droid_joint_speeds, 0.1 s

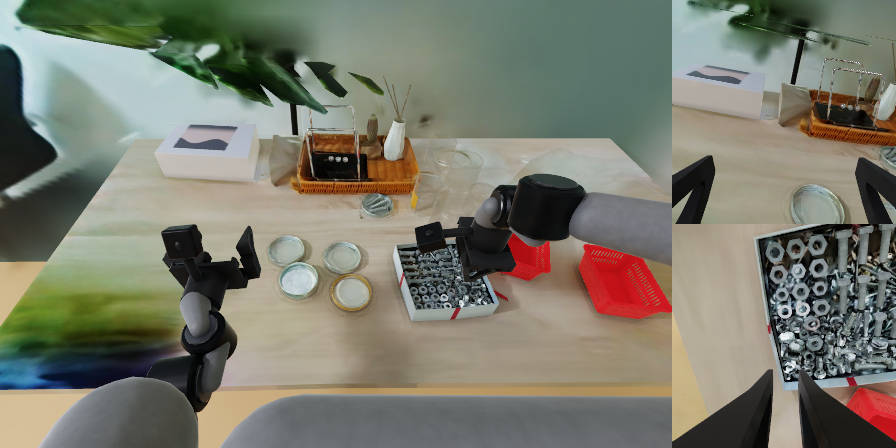R joints -40 63 -59 -132 -21 59 -71, 412 -180 133, 0 0 -100, 100 -5 0, 16. L joints 48 20 15 -148 23 8 -3, 449 250 186, 100 0 0, 0 -99 15, 89. Torso joints 614. Base. Camera 66 60 613, 69 -1 -72, 0 -100 1

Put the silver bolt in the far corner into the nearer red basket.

[0.00, 0.00, 0.00, 0.00, 0.00, 0.00, 0.00, 0.82, 0.00, 0.00, 0.00, 0.00, 0.00, 0.00, 0.00, 0.01, 0.000, 0.051, -0.009, 0.06]
